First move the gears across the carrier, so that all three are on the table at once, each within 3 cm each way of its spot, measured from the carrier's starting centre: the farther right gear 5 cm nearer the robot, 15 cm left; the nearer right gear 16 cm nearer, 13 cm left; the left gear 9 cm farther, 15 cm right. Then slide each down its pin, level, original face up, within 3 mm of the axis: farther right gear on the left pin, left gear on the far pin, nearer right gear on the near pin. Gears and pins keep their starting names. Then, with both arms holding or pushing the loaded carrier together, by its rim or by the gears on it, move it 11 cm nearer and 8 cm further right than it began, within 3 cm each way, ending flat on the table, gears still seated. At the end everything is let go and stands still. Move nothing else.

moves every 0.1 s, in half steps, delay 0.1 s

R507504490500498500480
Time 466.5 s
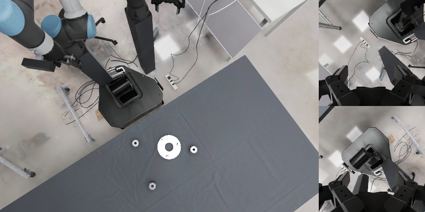C580 R405655320499600498401500515085 L510658391500600500401500514085

R514510478498496499480
R532522447496492499482
R546532425494490498500
R563544400491486499500
R570550388489484498500
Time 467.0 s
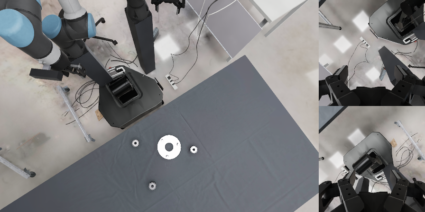C580 R411659310500600494401501510065 L510658391500600500401500514085

R576554380489482498500
R576554380489482498500
R575552382491482499500
R576552380489482498500
R576552380489482498500
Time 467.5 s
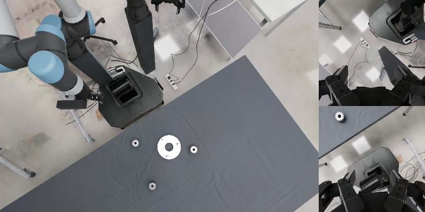C580 R428671283503599486400503497065 L510658391500600500401500514085

R576554380489482498500
R576554383491482499500
R576554383491482499500
R577554381491480496500
R576554380491480496500
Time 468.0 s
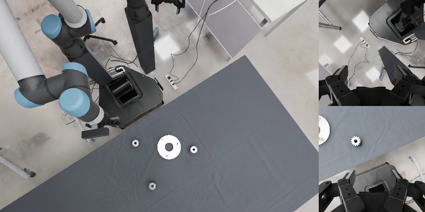C580 R445682255507597478402503482065 L510658391500600500401500514085

R576554380489482498500
R577554381489482498500
R577556381489482498500
R577556381491482499500
R576556383491482499500
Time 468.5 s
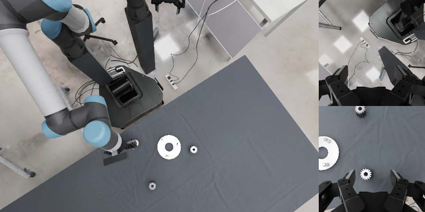C580 R462693227513595471405504468065 L510658391500600500401500514085

R576556383489482498500
R576558383489482498500
R577558381489482498500
R577558381491482499500
R576558383491480499500
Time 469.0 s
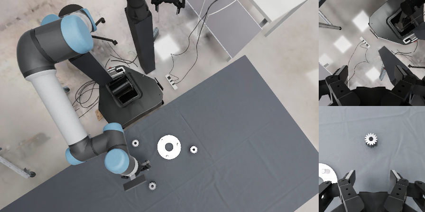C580 R479705199519592465411502455065 L510658391500600500401500514085

R568560399494484498500
R559562412494488498500
R539554444498494499500
R525544466
R510528492
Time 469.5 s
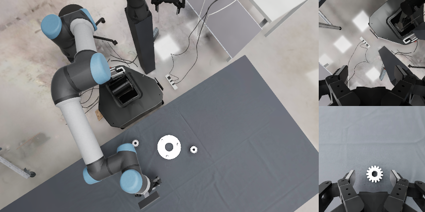C580 R492716178524589462415500447065 L510658391500600500401500514085

R506518499
R501510506
R502508504
R501506503
R501504503
